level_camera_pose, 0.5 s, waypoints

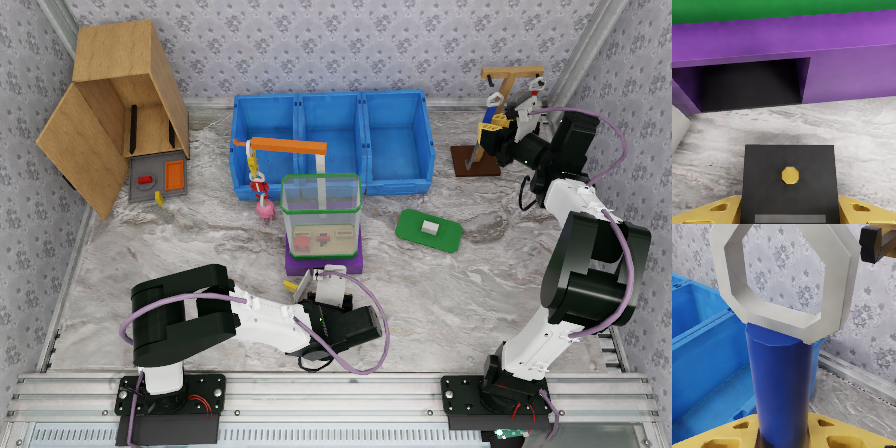R 299 714 631, -61 20 77, 78 -1 62, 16. L -11 922 347, 6 67 74, 100 -1 -8, 34. Camera 943, 0 87 49, 100 0 0
R575679408439520577578499562016 L497731337506567574600499492034

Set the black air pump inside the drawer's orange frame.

R575678412440519577579498562000 L493720333501568573600506493027
